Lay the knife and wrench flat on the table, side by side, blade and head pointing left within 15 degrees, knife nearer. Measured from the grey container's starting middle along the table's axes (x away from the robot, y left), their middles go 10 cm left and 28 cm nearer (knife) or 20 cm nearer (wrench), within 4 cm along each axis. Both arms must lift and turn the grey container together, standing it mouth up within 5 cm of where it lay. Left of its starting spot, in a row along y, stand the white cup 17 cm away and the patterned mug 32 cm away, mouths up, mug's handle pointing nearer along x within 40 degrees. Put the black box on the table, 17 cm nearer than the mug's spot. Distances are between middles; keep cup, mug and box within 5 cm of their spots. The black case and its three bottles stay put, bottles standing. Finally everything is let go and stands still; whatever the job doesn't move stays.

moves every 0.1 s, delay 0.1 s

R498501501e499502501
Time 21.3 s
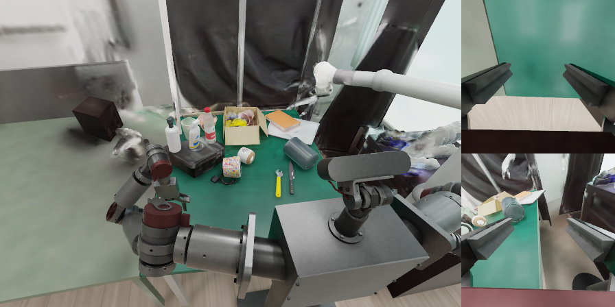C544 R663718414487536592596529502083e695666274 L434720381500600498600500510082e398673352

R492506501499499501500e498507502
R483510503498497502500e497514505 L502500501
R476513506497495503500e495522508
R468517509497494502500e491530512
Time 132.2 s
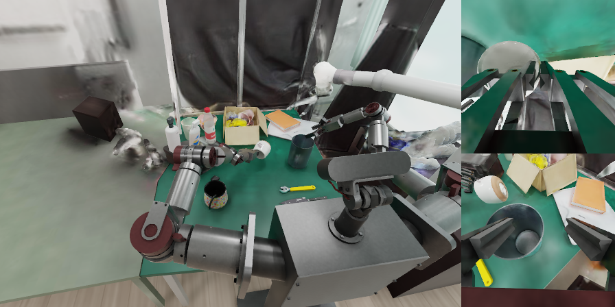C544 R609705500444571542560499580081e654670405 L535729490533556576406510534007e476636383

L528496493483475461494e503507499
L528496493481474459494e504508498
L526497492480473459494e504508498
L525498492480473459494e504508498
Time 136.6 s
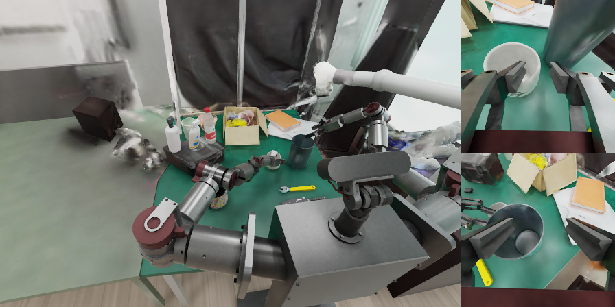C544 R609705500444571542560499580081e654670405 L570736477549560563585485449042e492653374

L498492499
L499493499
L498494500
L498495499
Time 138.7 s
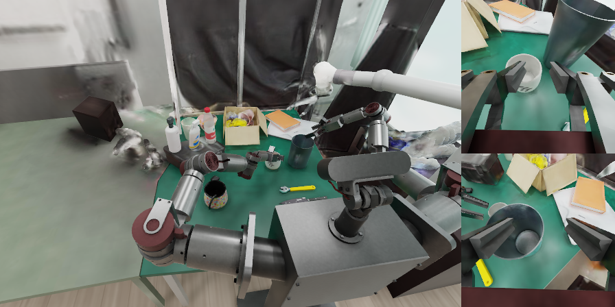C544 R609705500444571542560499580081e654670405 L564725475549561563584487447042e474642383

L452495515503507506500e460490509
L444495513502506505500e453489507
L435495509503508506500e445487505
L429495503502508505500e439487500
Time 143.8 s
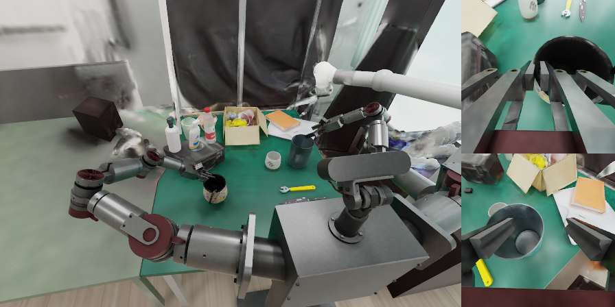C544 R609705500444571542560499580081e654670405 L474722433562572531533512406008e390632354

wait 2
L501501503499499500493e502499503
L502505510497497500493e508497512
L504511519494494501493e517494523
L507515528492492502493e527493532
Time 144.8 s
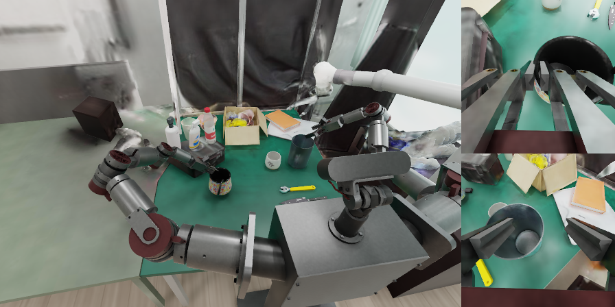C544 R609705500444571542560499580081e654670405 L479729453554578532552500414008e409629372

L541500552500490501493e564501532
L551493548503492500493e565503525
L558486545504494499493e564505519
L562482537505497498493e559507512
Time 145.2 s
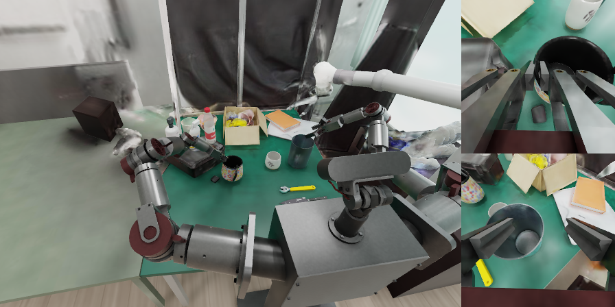C544 R609705500444571542560499580081e654670405 L496728475547578541565501424008e434629384

L559483526505498497493e549506507
L547486515504499497493e535504503
L530490508503500498493e521502501
L513497502e508501500
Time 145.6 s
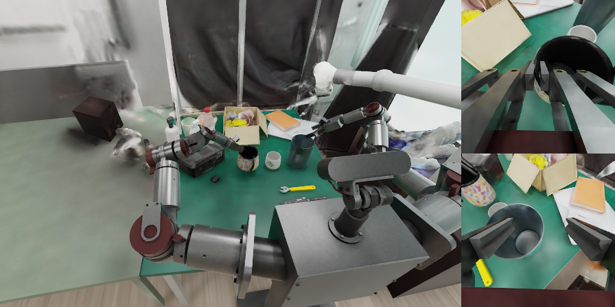C544 R609705500444571542560499580081e654670405 L517721485549573547567503426008e452631387

L503499501
hold
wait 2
L500506501
L500512501
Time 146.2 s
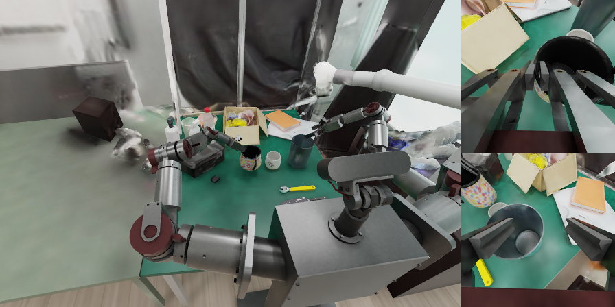C544 R609705500444571542560499580081e654670405 L519721485549573548567504426008e454632387

L500510499
L501511499499500501493
L501512502
L501509500
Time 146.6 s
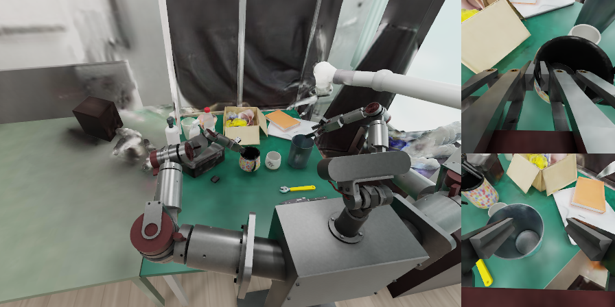C544 R609705500444571542560499580081e654670405 L518725486549573548567504426008e455636387

L500510499
L500512501
L500509501
L501511499499500501493
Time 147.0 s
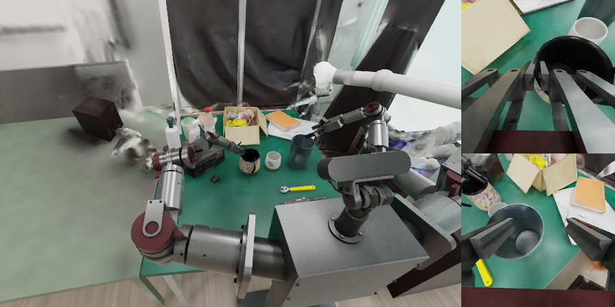C544 R609705500444571542560499580081e654670405 L518729486548573548567504426008e457640387

L501513501
L501510500
L500511498
L500511500
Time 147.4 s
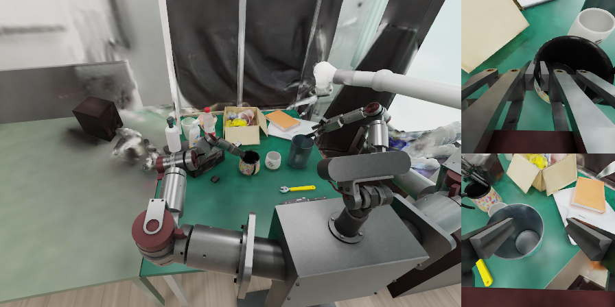C544 R609705500444571542560499580081e654670405 L518733487548574547567504426008e459645387

L500509500
L501505499499500500535
L500502499499500500535
L500502499500501501527
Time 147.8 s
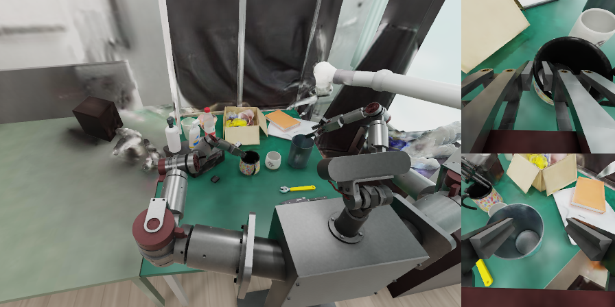C544 R609705500444571542560499580081e654670405 L519734488548573548568503426024e460648386

L500502499500500501508
hold
hold
hold
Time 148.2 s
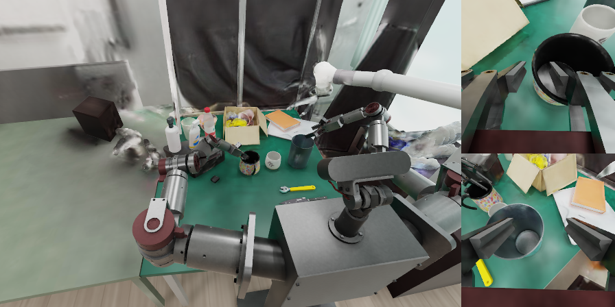C544 R609705500444571542560499580081e654670405 L519735487548574548568504426041e460648386

L499495499
L498489498
L499484499
L497484500
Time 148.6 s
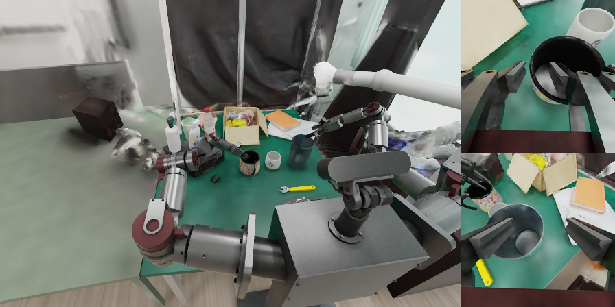C544 R609705500444571542560499580081e654670405 L519733486548574547567503426041e459644387

L497485499
L497485499
L498485499501500500540
L498484499501500500540
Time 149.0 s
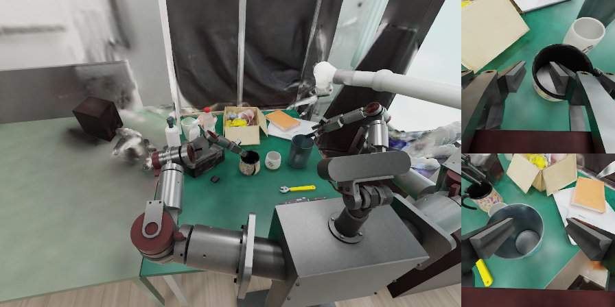C544 R609705500444571542560499580081e654670405 L518727485548574547567503426047e456637387

L499490500500500499529
L499496501500500500511
hold
hold
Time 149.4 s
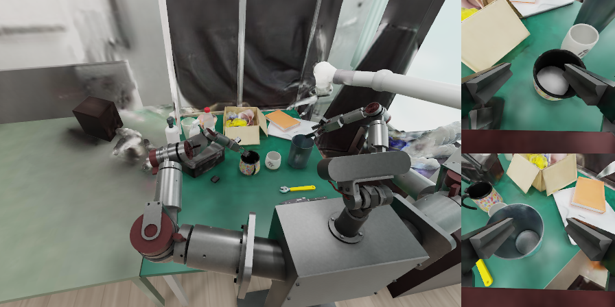C544 R609705500444571542560499580081e654670405 L518724485548574547567504426082e455633387

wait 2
L498498496501504503500e499496500
L492492489503514511500e500487499
L482486483505524519500e502478498
L470482480505528524500e503472496
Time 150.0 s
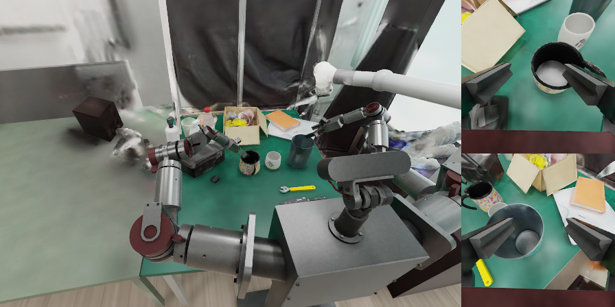C544 R609705500444571542560499580081e654670405 L515723481546578542554513417082e455630387

L465481481503524522500e502473496
L473485488502516515500e501481496
L489493496501506505500e500492498
L498497500
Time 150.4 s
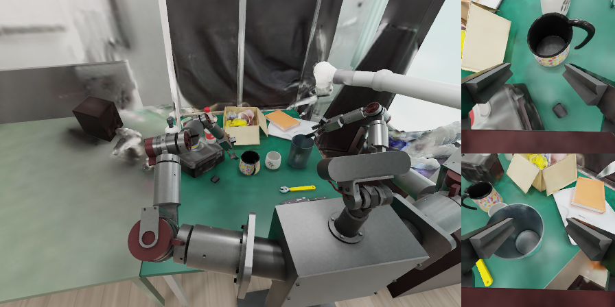C544 R609705500444571542560499580081e654670405 L504718475536587534522527406082e456622385

L500498501
hold
hold
L495512494500504506500e507502500
L481539479499515520500e522508501
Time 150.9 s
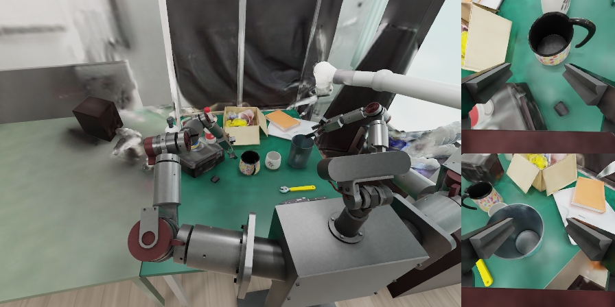C544 R609705500444571542560499580081e654670405 L503718475535587534521528406082e457622385

L462562463496528535500e538516500
L444566456494536545500e549522497
L436551461493537545500e549523494
L441529472492532539500e542521492
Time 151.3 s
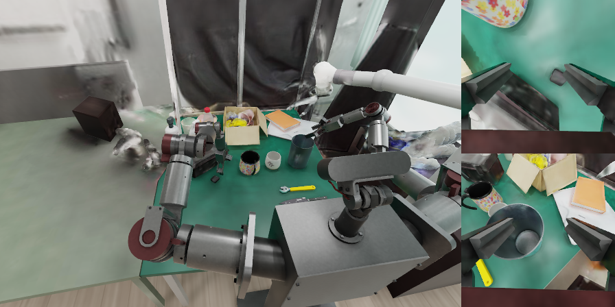C544 R609705500444571542560499580081e654670405 L484740461497597523466520408082e470627384

L462512485494520526500e528516493
L486504495498508510500e512507497
L498501498
hold
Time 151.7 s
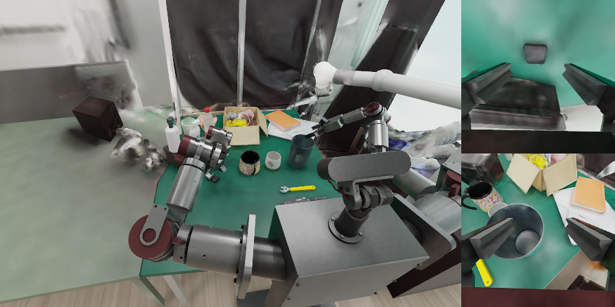C544 R609705500444571542560499580081e654670405 L470746455473594520441500419082e481632382

hold
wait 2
L502505503
L505510506
L503509502
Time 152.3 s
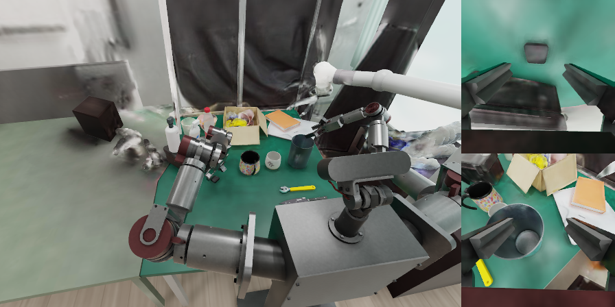C544 R609705500444571542560499580081e654670405 L471746457473594521441501419082e481634382

L501511500
L502512502500501500500
L501510500
L500510499
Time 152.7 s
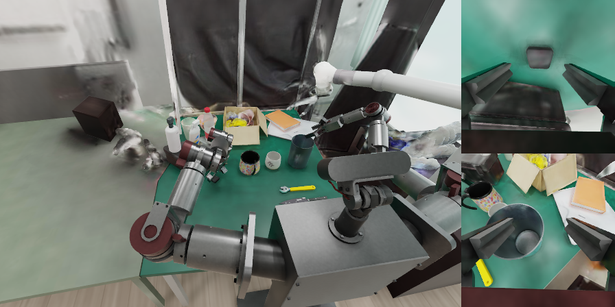C544 R609705500444571542560499580081e654670405 L472750457473594520440500420082e480640383

L500511499
L499511498
L500506499500500500460
L500502500500500500460
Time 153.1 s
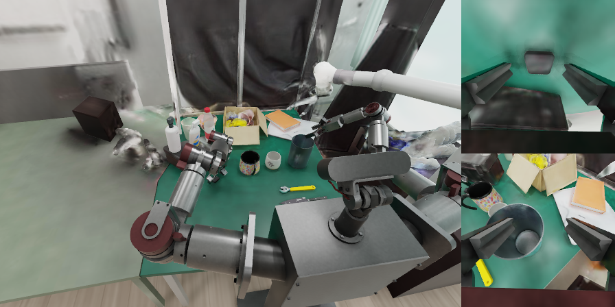C544 R609705500444571542560499580081e654670405 L472754457473594521440500420077e480643383

L500500500500500500460
L500500500500500500460
L500501499500499500460
L499501499500499500460
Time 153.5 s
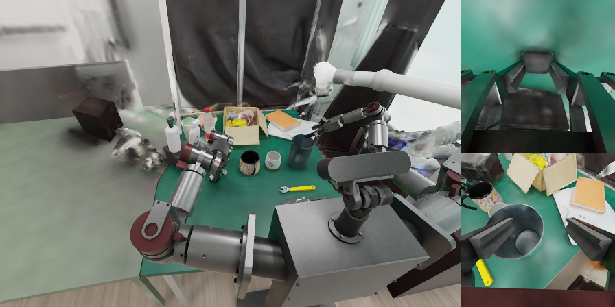C544 R609705500444571542560499580081e654670405 L471753458473594521440500420042e480643383

L500501499500499500460
hold
L500495497
L499490495
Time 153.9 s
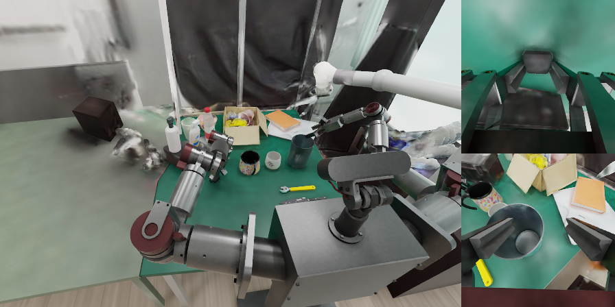C544 R609705500444571542560499580081e654670405 L471753457472594521440500420042e480643383

L500490499
L500488500
L499487496
L499489499
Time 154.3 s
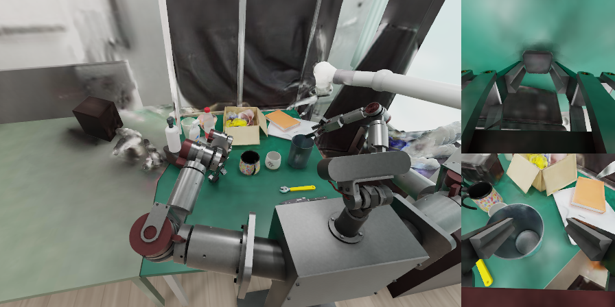C544 R609705500444571542560499580081e654670405 L471750455473594520441500419042e481637382

L499489499e495486500
L499488496
L499490498
L500495501
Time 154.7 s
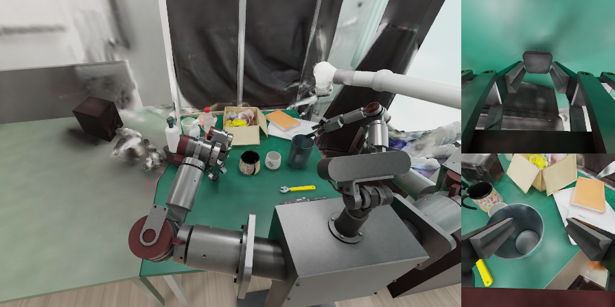C544 R609705500444571542560499580081e654670405 L471746454473594520440500420042e480631382

hold
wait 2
L513502499499506500490e503499498
L545504496499521500490e511496494
L583507490499537500490e519492489
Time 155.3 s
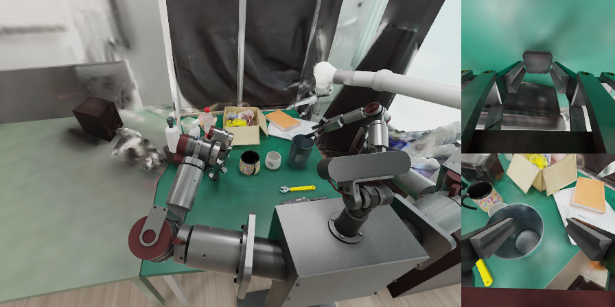C544 R609705500444571542560499580081e654670405 L475746454474594522434499425042e481629381

L612506480499549500490e525493485
L621504470500552500490e525493484
L607501465501545499490e521494485
L571500472501529498490e514495490
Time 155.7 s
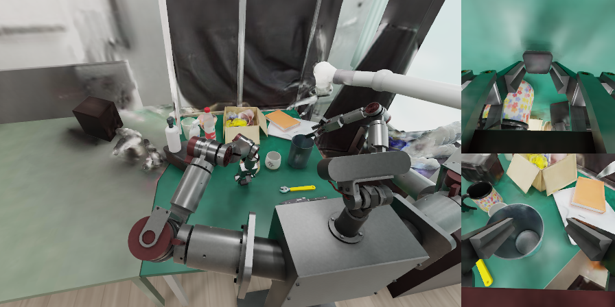C544 R609705500444571542560499580081e654670405 L520748444494594533401499484042e489627376

L528499488501511499490e506497496
L505499498
hold
hold
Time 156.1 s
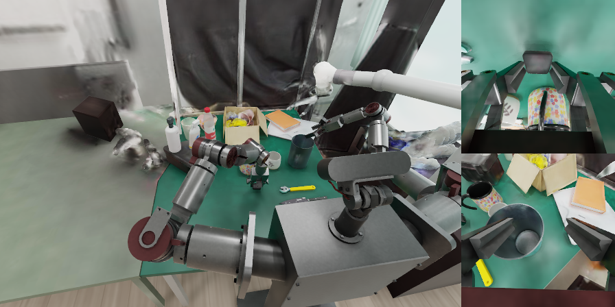C544 R609705500444571542560499580081e654670405 L532748438501594534400500502042e493626374

hold
L501506500
L501511500
L500510499
L500509499
L500510499
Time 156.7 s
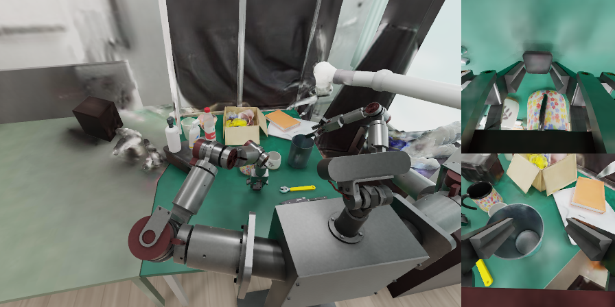C544 R609705500444571542560499580081e654670405 L532750439501594534400500502042e493628374

L499510499
L499506499500500500539e495507504
L500502499500500500539e495505503
L500502500500500500534
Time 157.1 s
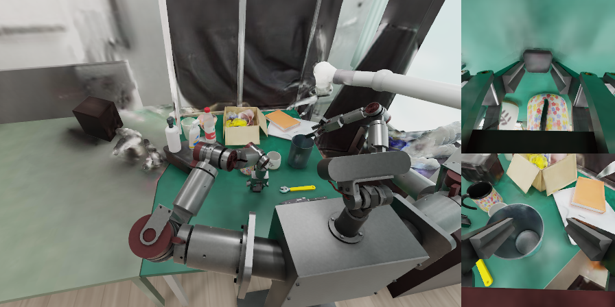C544 R609705500444571542560499580081e654670405 L532753438501594535400500502055e493630374

L500501500500500500515
hold
hold
hold
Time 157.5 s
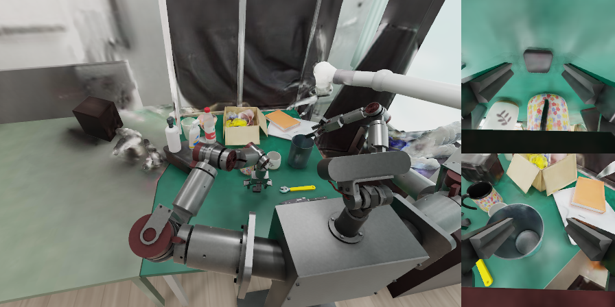C544 R609705500444571542560499580081e654670405 L532753438501594535400500502079e492630375

hold
L500494500
L500489500
L500485501
L500485501
L500485501
L500485501
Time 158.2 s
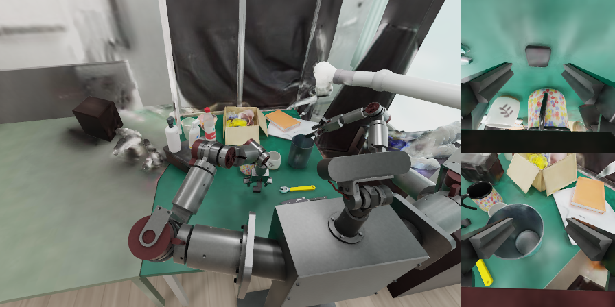C544 R609705500444571542560499580081e654670405 L532748438501594534400500502079e491627375

L500490501e494496502
L500496501e495501503
hold
hold
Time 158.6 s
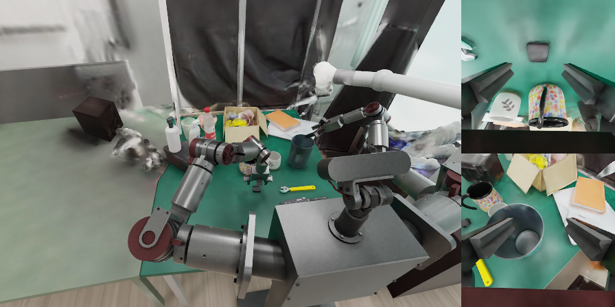C544 R609705500444571542560499580081e654670405 L532745439501594535400500502079e489624375

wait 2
L491490504e494493501
L471465511500499502500e479471503
L454437514e463449500
L451420511e452437493
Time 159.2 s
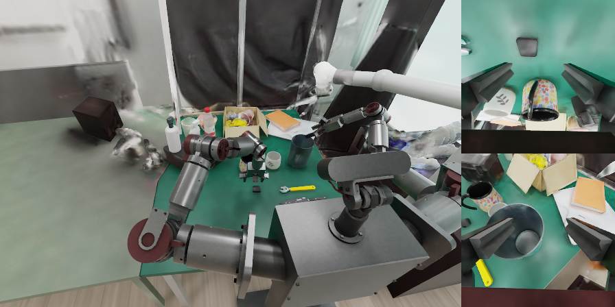C544 R609705500444571542560499580081e654670405 L524736440499594534400498502079e484617375

L461425504502499498500e453443487
L476447500e466461487
L490475500e485483493
L498493501
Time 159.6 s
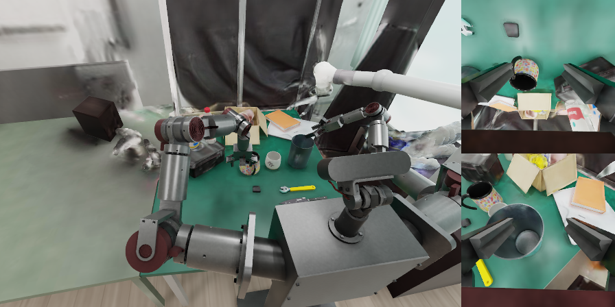C544 R609705500444571542560499580081e654670405 L510711442500594535400500501079e469598372

hold
hold
hold
R488494492499498502500e495500499
R456481471497494507500e482503495
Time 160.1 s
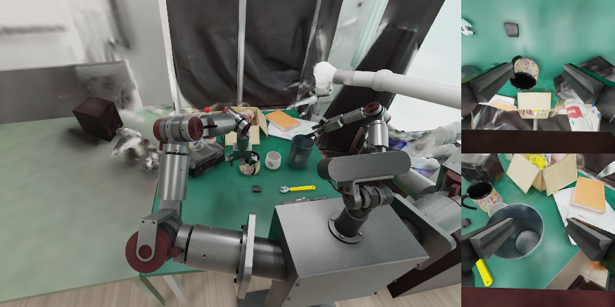C544 R608704499444571542559500580081e652670405 L510710442500594535400500501079e468597372

R423466443495489513500e466507488
R407456420493485516500e455509482
R414456410492484516500e455508478
R432461415494485513500e461507478
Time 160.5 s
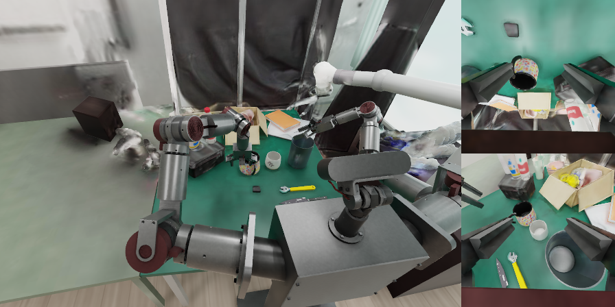C544 R578689475426562526545516588081e640672401 L510710442500594535400500501079e468597372

R459476442496490508500e475505484
R483491475498496503500e489502493
R496499495
hold
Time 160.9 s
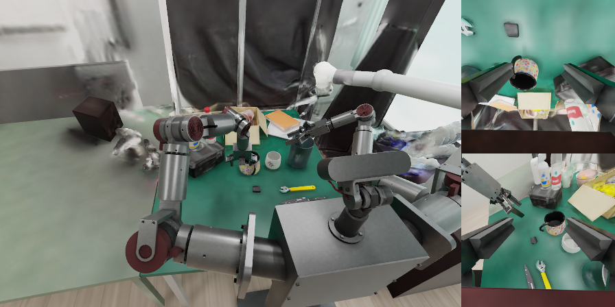C544 R563681455418555514532525591081e631674396 L510710442500594535400500501079e468597372

hold
hold
hold
hold
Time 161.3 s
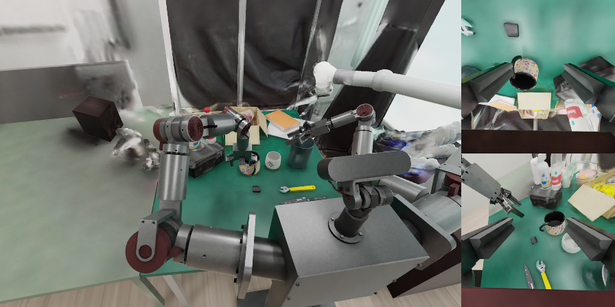C544 R563680455418555514532525591081e631674396 L510710442500594535400500501079e468597372

hold
hold
hold
hold
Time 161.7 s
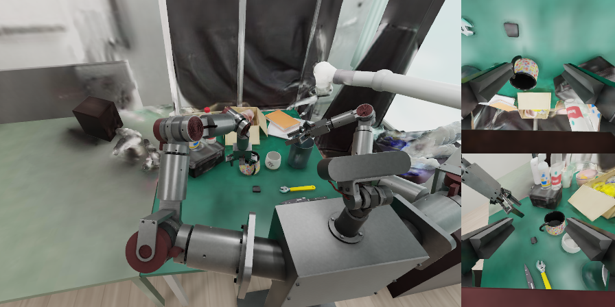C544 R563680455418555514532525591081e631674396 L510710442500594535400500501079e468597372

hold
hold
hold
hold
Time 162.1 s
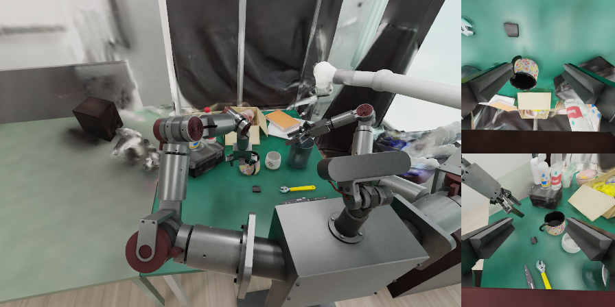C544 R563680455418555514532525591081e631674396 L510710442500594535400500501079e468597372

done
